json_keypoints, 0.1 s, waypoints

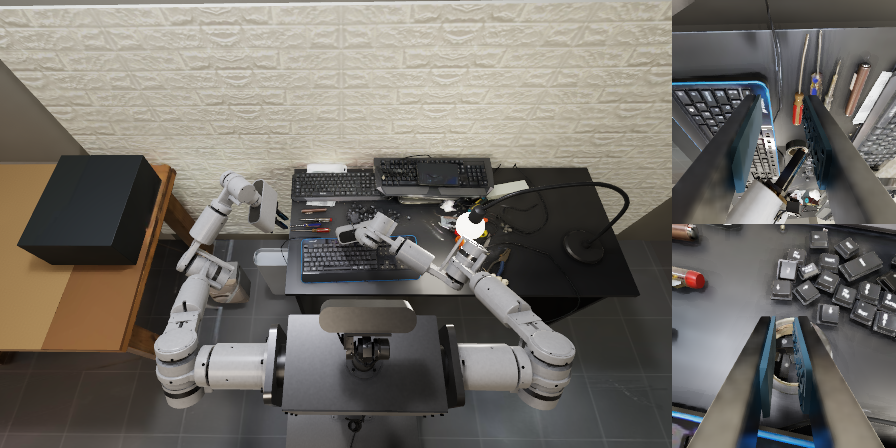R 584 -1 38, 63 14 -77, 23 -97 1, 10. L 539 253 138, 7 -38 -92, 100 -1 8, 26. Camera -113 38 1283, 49 2 -87, 1 -100 -2
{"right": {"points": [509.2, -17.8, 130.1, 580.7, 14.0, 37.9, 587.7, -15.2, 38.1]}, "left": {"points": [531.3, 298.5, 248.5, 562.0, 252.9, 139.4, 516.4, 253.2, 136.0]}}

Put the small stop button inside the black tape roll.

{"right": {"points": [509.2, -17.8, 130.1, 579.4, 19.1, 37.8, 588.9, -20.3, 38.1]}, "left": {"points": [531.2, 298.9, 247.9, 562.2, 253.8, 138.7, 516.9, 254.0, 135.2]}}
